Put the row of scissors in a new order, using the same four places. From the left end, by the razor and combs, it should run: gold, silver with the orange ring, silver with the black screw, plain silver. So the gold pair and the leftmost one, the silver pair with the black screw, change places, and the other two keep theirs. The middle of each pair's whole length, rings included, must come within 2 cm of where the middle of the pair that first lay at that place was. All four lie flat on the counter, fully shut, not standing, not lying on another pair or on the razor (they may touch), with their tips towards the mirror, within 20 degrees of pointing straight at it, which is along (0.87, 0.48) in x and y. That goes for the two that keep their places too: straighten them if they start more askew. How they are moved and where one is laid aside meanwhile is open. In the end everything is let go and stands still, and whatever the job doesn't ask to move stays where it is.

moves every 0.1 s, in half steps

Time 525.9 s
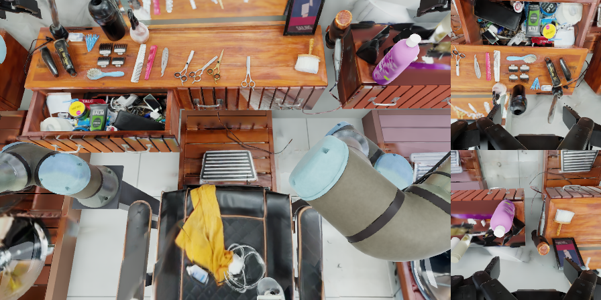C572 R633633388502587549400501502087 L366635389498588548400499497087

R484508503 L513510506
R469516508 L526522509498502500500
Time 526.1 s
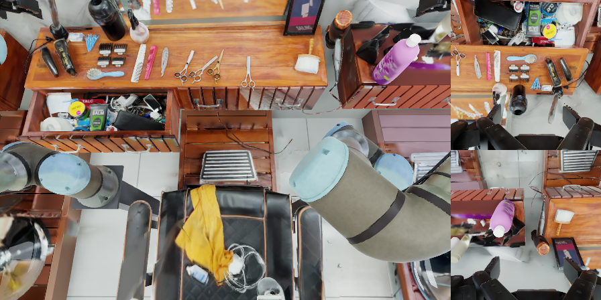C572 R633633388502587549400501502087 L367635389498588548400500497087

R430538518496502501500 L557548521494504501500
R407552524494502501500 L579566531492506502500
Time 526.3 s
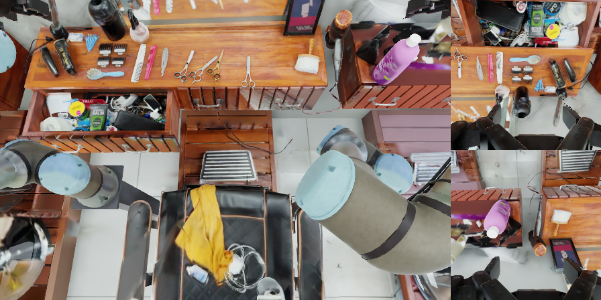C572 R625637390502588548400501502087 L373641391498589546400499498087

R382566531492504502500 L599584540490506502500
R378568532492504502500 L604588541488508502500
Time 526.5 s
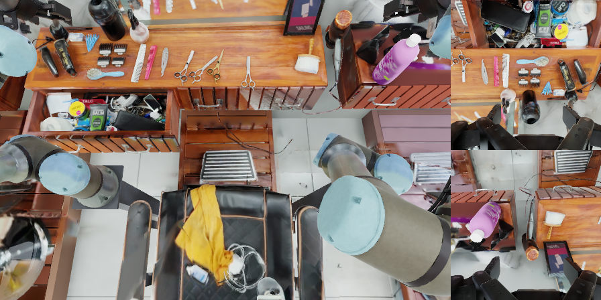C572 R614643393502589546400500503087 L382648395499590543400499500087

R372570533490504502500 L608592540486510503500
R374570531488504502500 L608590540484512501500
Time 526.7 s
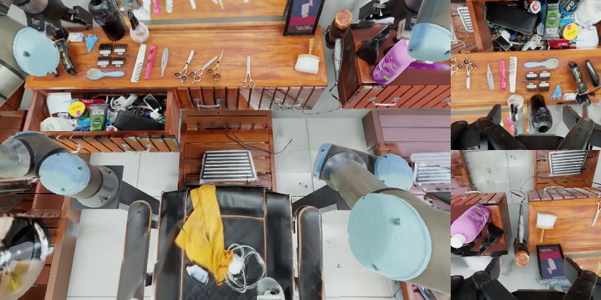C572 R603649396502590543400500504087 L392656399500592539400498504087

R374570531488506500500 L608590540484512501500
R374570531486506501500 L608590540482512501500
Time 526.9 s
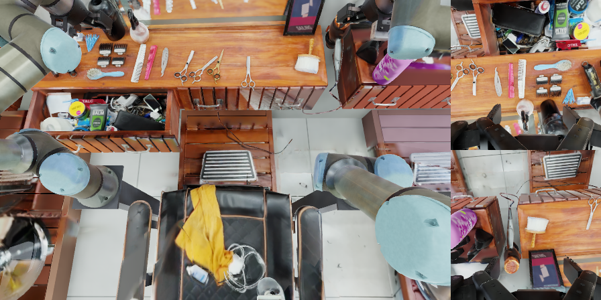C572 R591656398502592539400500506087 L402665402501594534400498508087

R374568533486506503500 L608590540482512503490
R374566535486506503500 L608590540480514504490
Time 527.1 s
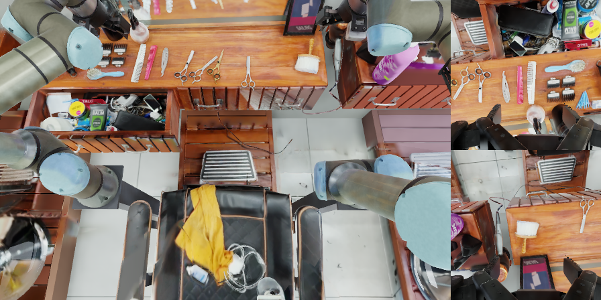C572 R579662401502594535400499508087 L411673406501596528401497512083

R372568533486508503493 L608588542480514504478
R372566533486508501493 L608588542480514502487
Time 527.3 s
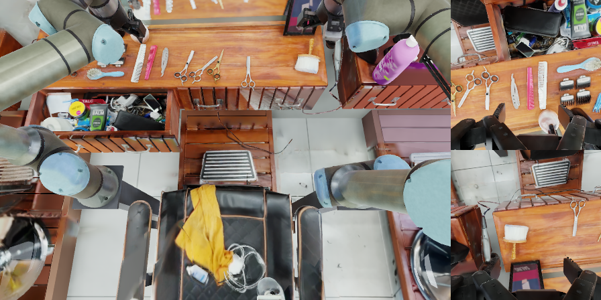C572 R568669404502595530401499511084 L421681410501598522401497517072

R374568533484508503483 L608590542482514501476
R374566533484506503490 L608592540482514501486
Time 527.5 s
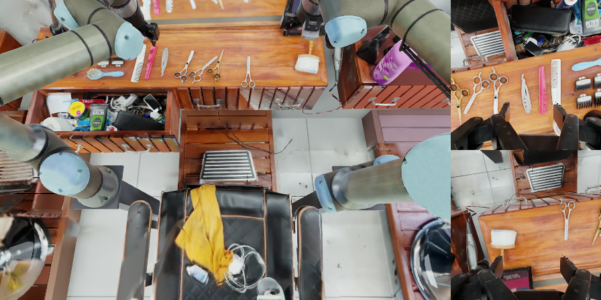C572 R556675407502597525401499513076 L431690413501599516402498521060

R374568533484506503479 L605594539484512503476
R372568531486506501488 L603596537484512503487
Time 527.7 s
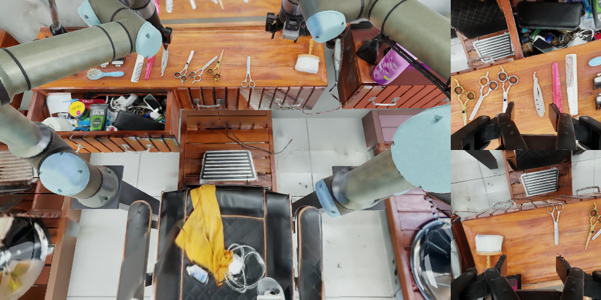C572 R545681410502598521401499515065 L441698417501599511403498525047

R372570533486508501477 L597602536486510503481
R372570531484508503488 L590608535486510501491
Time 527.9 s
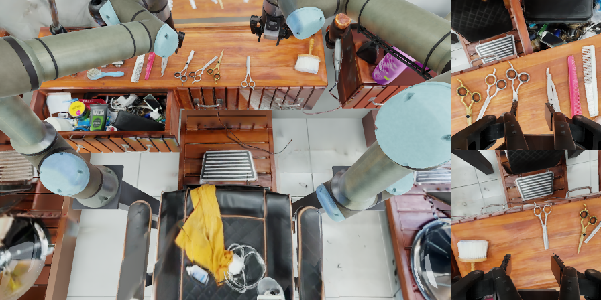C572 R533687413502599516402499518053 L449708420500600506404499528038

R372570533484508503478 L564612526488508500490
R374570531486506503489 L544612516490508502500
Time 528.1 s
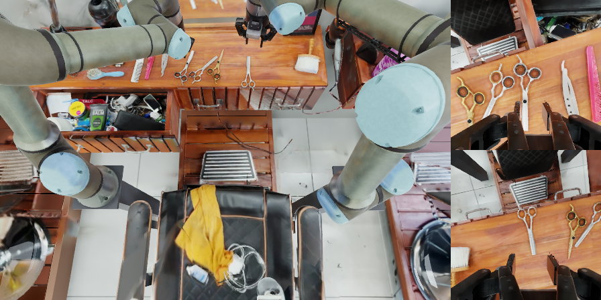C572 R521694416501599511402499520042 L455718422500600502405500531032

R375574530488504500481 L517586505494506501500
R377578530488504502491 L509562502
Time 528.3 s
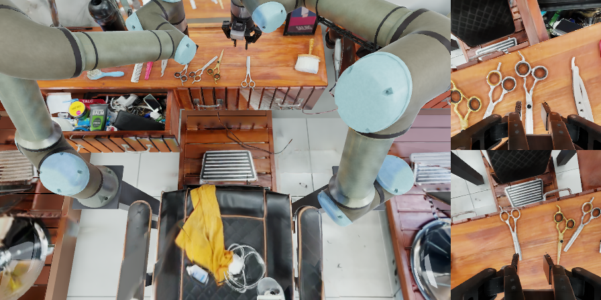C572 R510701419501600507402499521033 L457726423500600501405500532031

R383586529490504502487 L500528500
R389594528490506502494 L498514500
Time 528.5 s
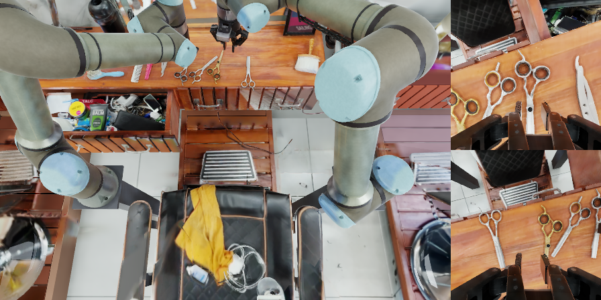C572 R499708422500600504403499523026 L457728423500600500405500533031

R418604520492504500494
R443610513492504502500
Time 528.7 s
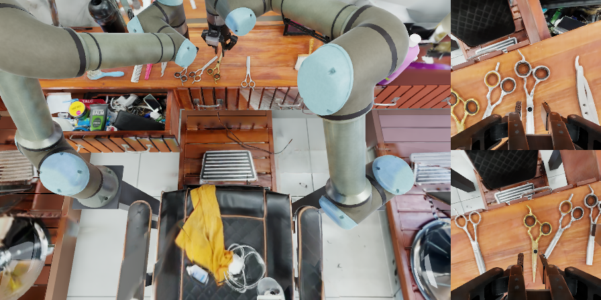C572 R492718424500600501403500524023 L457728423500600500405500533031

R476588505
R488562502
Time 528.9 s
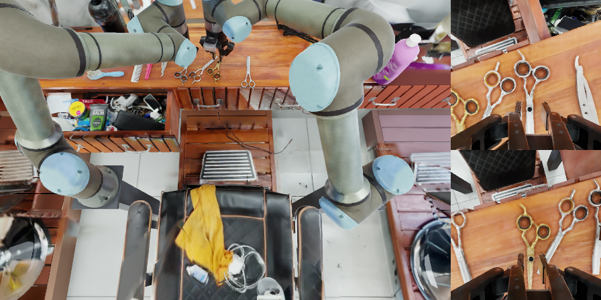C572 R490726424500600500403500525023 L457728423500600500405500533031

R498528498
R500514498
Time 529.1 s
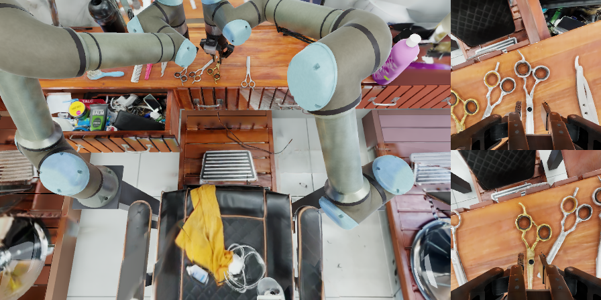C572 R490728424500600500403499525023 L457728423500600500405500533031

hold
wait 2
R500514498 L502516502
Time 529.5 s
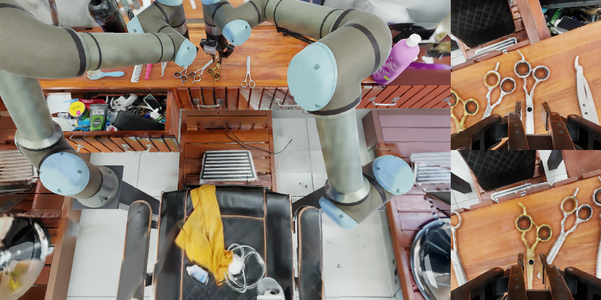C572 R490728424500600500403500525023 L457729423500600500405500533031

R502524498 L504530501498502500500
R502532500 L504538501
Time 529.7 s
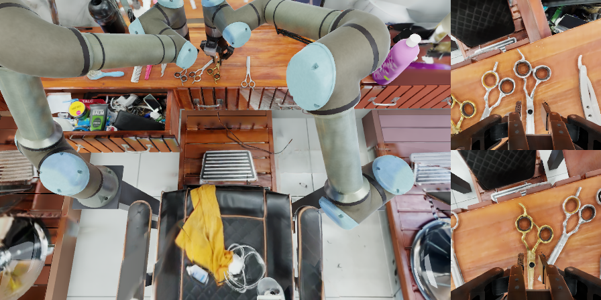C572 R490731424500600500403500525023 L457732423500600500406500533031

R502532500 L504532499
R500528500 L502522502
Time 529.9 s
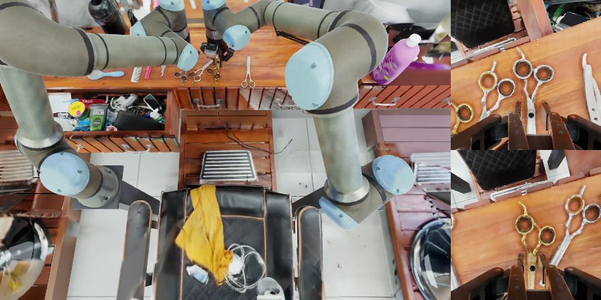C572 R490733424500600500403500525023 L457735423500600499406500533031

R500522500 L502516502
R500514502 L502506502
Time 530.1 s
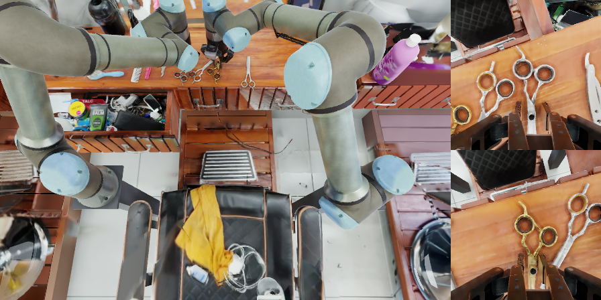C572 R490735424500600500403500525023 L457736423500600499406500533031

R500512502
R500506502
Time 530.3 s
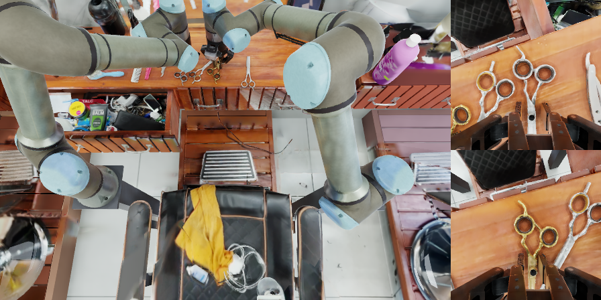C572 R490736424500600500403500525023 L457736423500600499406500533031

hold
hold
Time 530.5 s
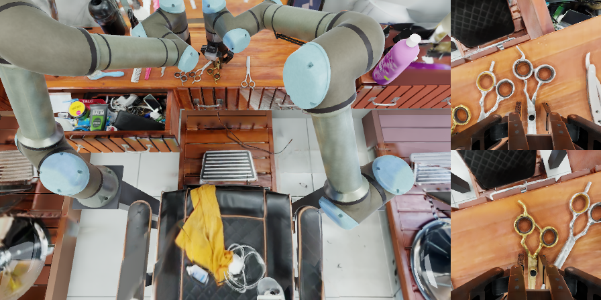C572 R490736424500600500403500525023 L457736423500600499406500533031

hold
R500500500500500498477 L502498500500500500469
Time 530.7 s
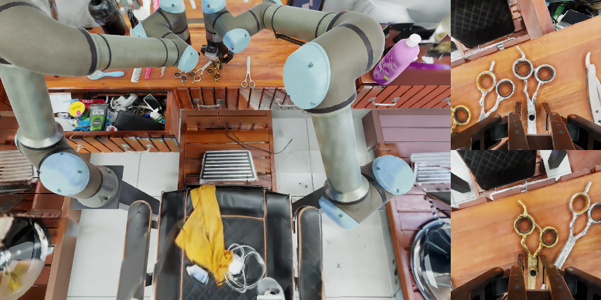C572 R490736424500600500403500525023 L457736423500600499406500533031

R500500500500500498477 L500498500500500500469
R500498500500500500477 L500498500500500500469
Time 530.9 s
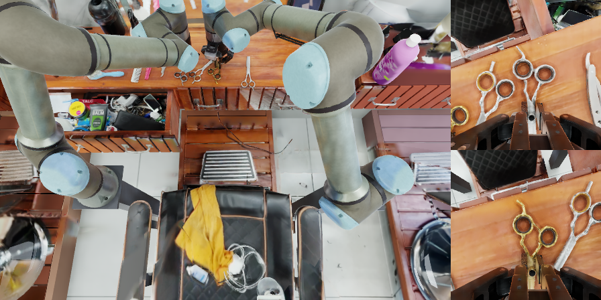C572 R490736424500600500403500525014 L457736423500600499406500533014

R498498500500500500486 L500498500500500500484
R500498500500500500486 L502498500500500500487
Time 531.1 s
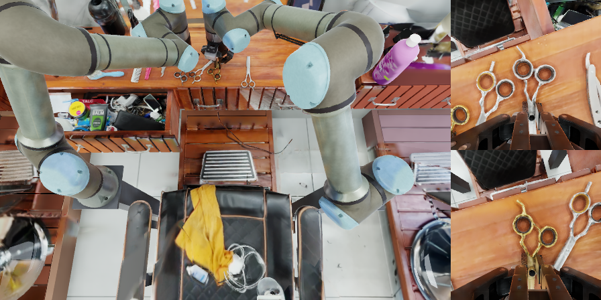C572 R490736424500600500403500525014 L457736423500600499406500533013

R500498500500500500486 L500498500500500500487
R500480500 L500478500500500500487
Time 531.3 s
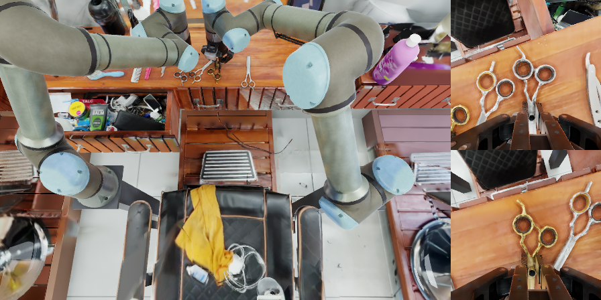C572 R490736424500600500403500525014 L457736423500600499406500533013

R500458500 L500458500
R500442500 L500444502
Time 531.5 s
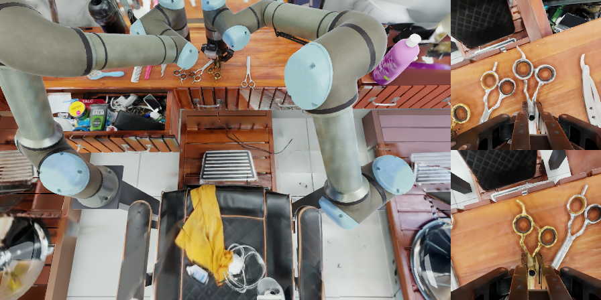C572 R490732423500600500403500525014 L457731423500600499406500533013

R498440502 L500446502
R498462502 L500468500
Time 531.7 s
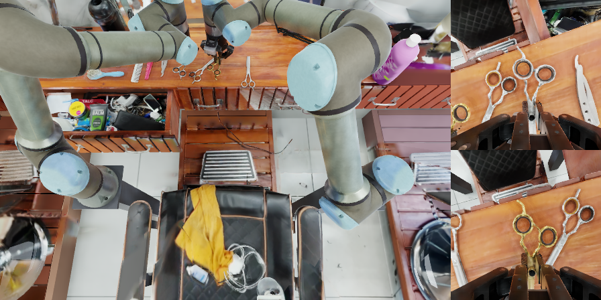C572 R490729423500600500403500525014 L457728423500600499406500533013

R498480502 L500486500
R500496502
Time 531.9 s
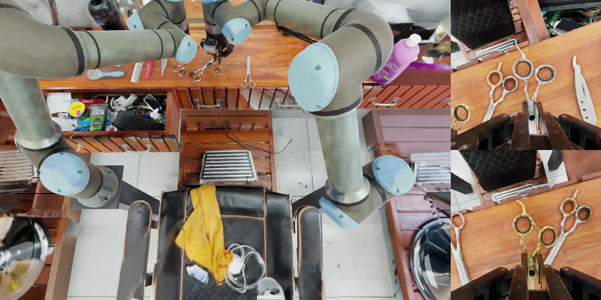C572 R490726424500600500403500525014 L457726423500600499406500533013

hold
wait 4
R516500497500498500490
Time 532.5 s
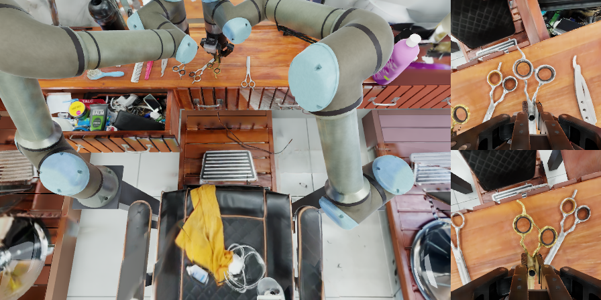C572 R490726424500600500403500525014 L457726423500600499406500533013

R529498494500494500490
R568498485500488500490 L514502499500496500490
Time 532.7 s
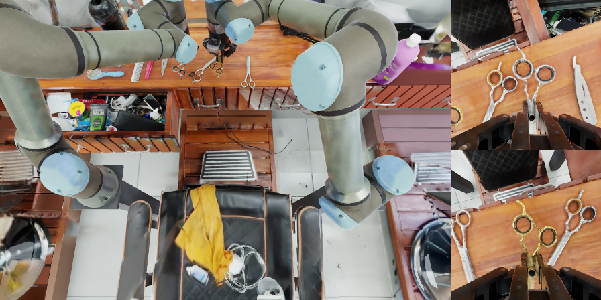C572 R494726423500600500403500522014 L457726423500600499406500533013

R594498480500484500490 L531502500500492500490
R621496474500480500490 L570502503500486500490
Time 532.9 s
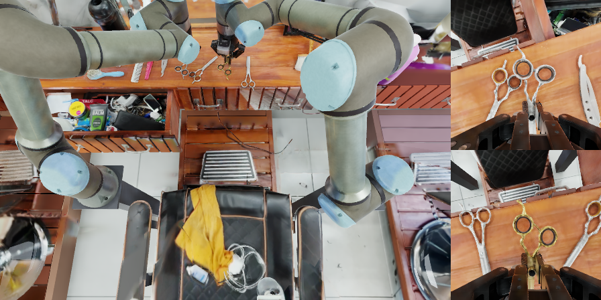C572 R503725421500600500401500517014 L461726423500600499405500530013

R627496473500478500490 L595500504500482500490
R621498474500478498490 L621502505500480500490
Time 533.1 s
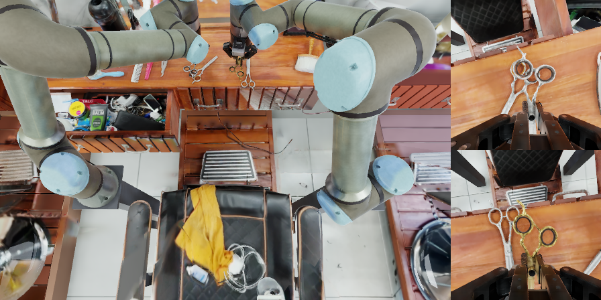C572 R512725419500600500401500512014 L468726424500600499403500526013

R610500477500480498490 L627502506500478500490
R577500485500484500490 L613516505500480500490
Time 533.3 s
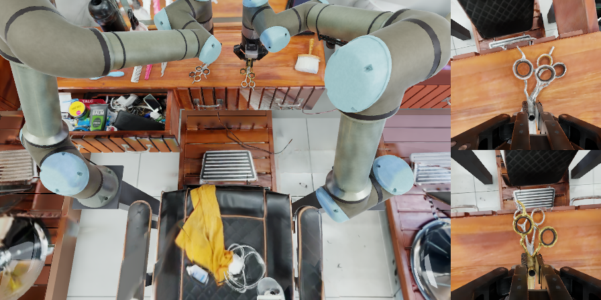C572 R524725417500600500400500504014 L482726424500600499402500518013

R555500489500488500490 L593528504500482500490
R523502493 L551540502500490500490
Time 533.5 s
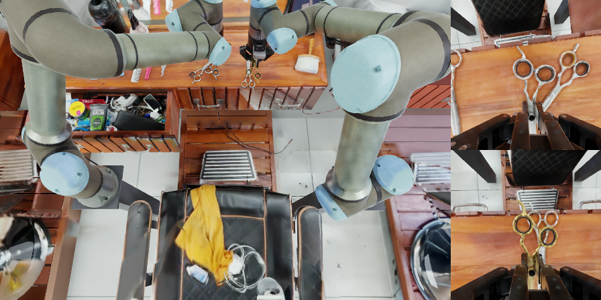C572 R528725416500600500400500500014 L489729425500600499401500513013

R511502496 L529542503
L506536499
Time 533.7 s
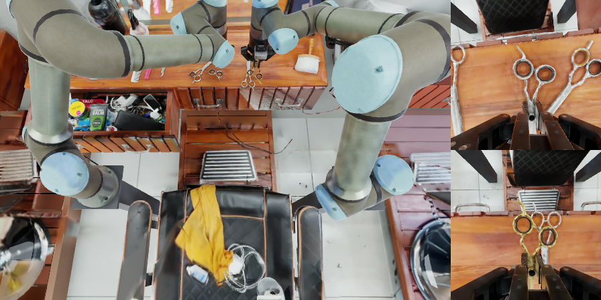C572 R529725416500600500400500500014 L491732425500600500401500512013

L504530497
L500520498
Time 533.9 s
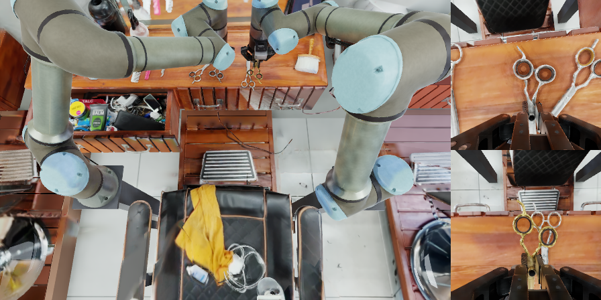C572 R529725416500600500400500500014 L492734425500600500401500512013

L500516498
L500510498
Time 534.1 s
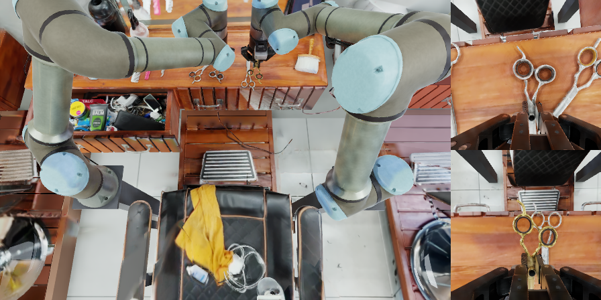C572 R529725416500600500400500500014 L491735425500600500401500512013

L500506500
hold
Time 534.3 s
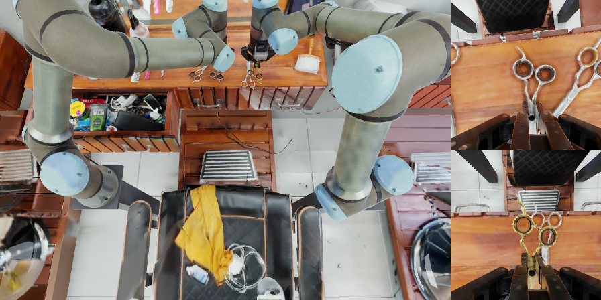C572 R529725416500600500400500500014 L491736425500600500401500512013

hold
hold
hold
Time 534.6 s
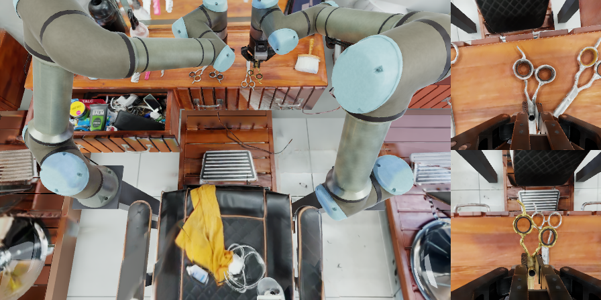C572 R529725416500600500400500500014 L491736425500600499401500512013

L500500500500498500514
L500498500500498500509
